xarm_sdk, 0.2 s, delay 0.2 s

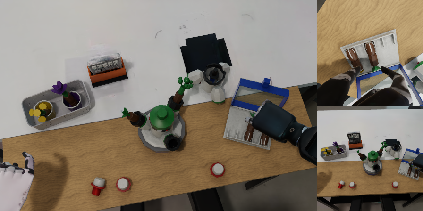R 419 -248 69, 22 -4 -97, 65 75 12, 37, tips 1 90 169, 0 146 180, -12 94 122, -29 102 125, -46 105 121. L 383 344 221, 80 18 -57, 49 -74 46, 27, tips -2 106 158, -3 158 162, 11 110 106, 31 106 108, 49 108 108. Camera 181 63 1005, 34 -5 -94, -15 -99 0
right.set_servo_cartesian([419.3, -248.2, 69.2, 173.0, 10.8, 137.7])
right.set_gripper_position(345)
right.move_thumb(0.7, 90.1, 168.8)
right.move_index(0.0, 145.6, 179.7)
right.move_middle(-12.2, 94.1, 122.2)
right.move_ring(-29.0, 101.9, 124.8)
right.move_little(-45.5, 105.5, 120.6)
left.set_servo_cartesian([383.4, 344.2, 221.0, 141.2, -43.2, 62.4])
left.set_gripper_position(261)
left.move_thumb(-2.4, 105.8, 157.5)
left.move_index(-2.6, 158.2, 161.9)
left.move_middle(11.4, 110.0, 106.3)
left.move_ring(30.6, 105.7, 107.6)
left.move_little(49.2, 108.5, 107.9)

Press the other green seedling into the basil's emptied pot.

right.set_servo_cartesian([423.3, -241.4, 58.1, 175.9, 13.8, 140.0])
right.set_gripper_position(332)
left.set_servo_cartesian([383.4, 344.2, 220.6, 141.3, -43.2, 62.3])
left.set_gripper_position(309)
left.move_thumb(-2.3, 106.5, 157.3)
left.move_index(-2.6, 158.1, 161.9)
left.move_ring(30.7, 105.7, 107.7)
